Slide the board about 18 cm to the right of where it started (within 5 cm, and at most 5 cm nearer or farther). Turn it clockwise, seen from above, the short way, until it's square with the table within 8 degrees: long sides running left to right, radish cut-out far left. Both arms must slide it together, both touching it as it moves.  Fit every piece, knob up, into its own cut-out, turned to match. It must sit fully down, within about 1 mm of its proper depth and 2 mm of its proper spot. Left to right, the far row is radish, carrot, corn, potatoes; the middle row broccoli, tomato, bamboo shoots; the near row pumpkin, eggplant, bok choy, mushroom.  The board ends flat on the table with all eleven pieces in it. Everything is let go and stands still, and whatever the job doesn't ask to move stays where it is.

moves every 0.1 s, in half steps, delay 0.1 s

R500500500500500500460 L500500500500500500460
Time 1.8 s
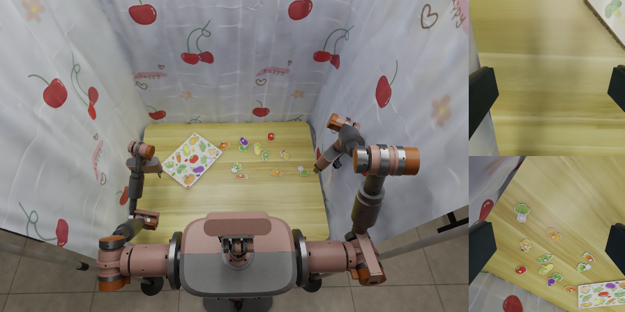C561 R593765384491600504426496433078e575637324 L393815395499600501600501507078e389795334

R502504499500500500460 L506500498500502500460
R502504499500500500469 L506500498500502500469
R502502499500500500484 L504502499500500500484
R502502499500500500493 L504502499499500498494
L503500498
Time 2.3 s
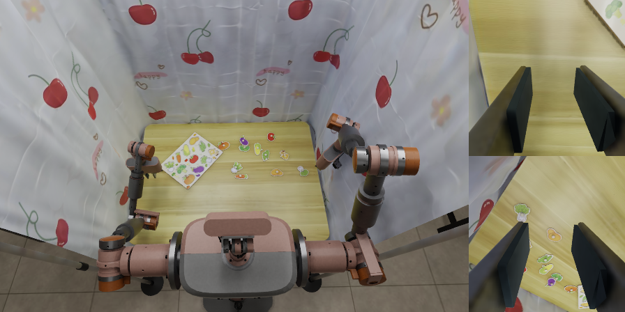C561 R593765384491600504426496433029e575637324 L393815395499600501600501507029e389795334

hold
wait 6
L512502509500506500500e502498503
L542510526503522498500e510496510
L587518548506542491500e520492517
L629526561508558487500e531488525
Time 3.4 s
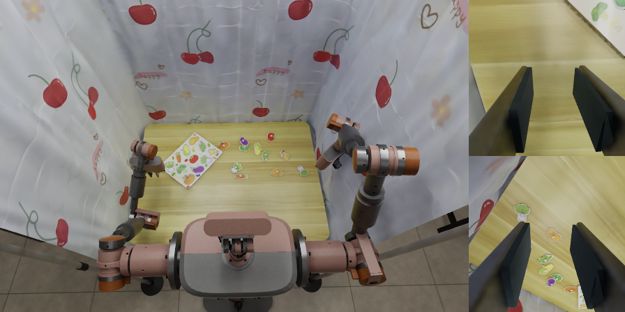C561 R593765384491600504426497433028e575637324 L399816399501600502600499495028e391794335

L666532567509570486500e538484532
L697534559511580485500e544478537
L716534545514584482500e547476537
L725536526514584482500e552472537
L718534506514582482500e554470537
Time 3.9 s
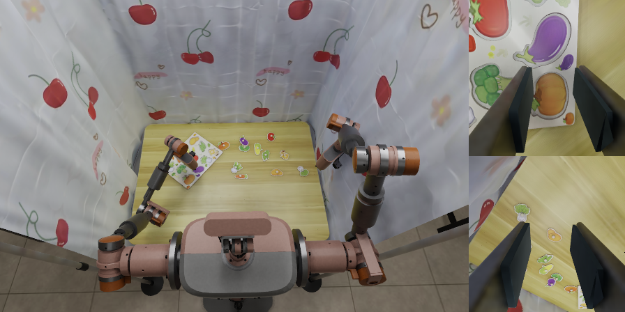C561 R593765384491600504426497433028e575637324 L447825414519598506571490430028e401789344

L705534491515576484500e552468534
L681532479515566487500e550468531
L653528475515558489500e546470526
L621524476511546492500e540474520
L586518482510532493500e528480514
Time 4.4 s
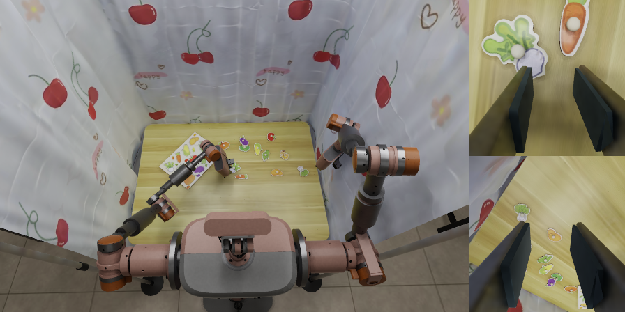C561 R593765384491600504426497433028e575637324 L495833411535594502514497401028e413782351

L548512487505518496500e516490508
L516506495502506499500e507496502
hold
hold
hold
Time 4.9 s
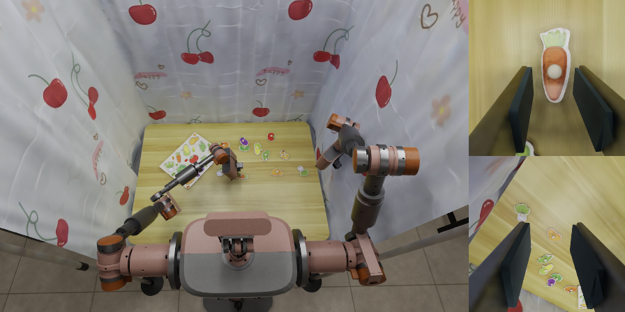C561 R593765384491600504426497433028e575637324 L504835408538593501502500400028e417780353

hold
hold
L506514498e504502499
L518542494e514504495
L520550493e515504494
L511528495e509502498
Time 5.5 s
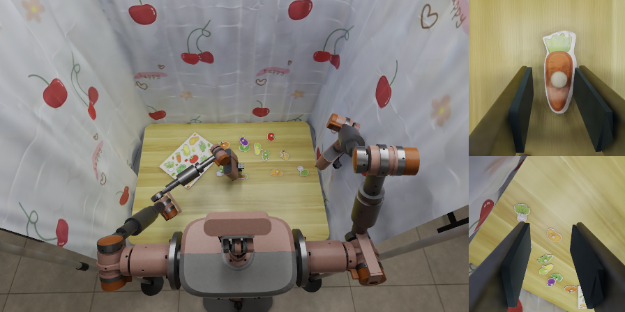C561 R593765384491600504426497433028e575637324 L506839409538592501502500400028e417780353

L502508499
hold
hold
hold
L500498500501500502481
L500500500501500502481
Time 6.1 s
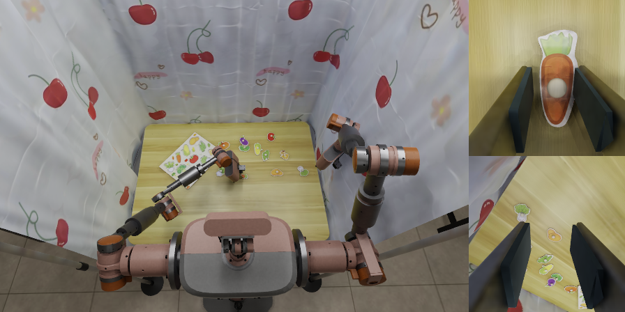C561 R593765384491600504426497433028e575637324 L507842408538593501502500400021e418780352

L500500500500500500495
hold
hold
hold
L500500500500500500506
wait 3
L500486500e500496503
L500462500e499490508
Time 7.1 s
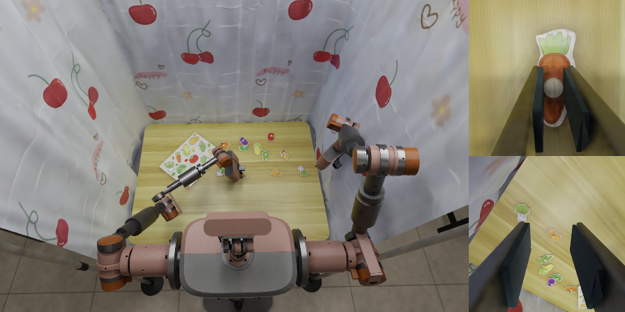C561 R593765384491600504426497433028e575637324 L507842408537593501502500400013e418780352

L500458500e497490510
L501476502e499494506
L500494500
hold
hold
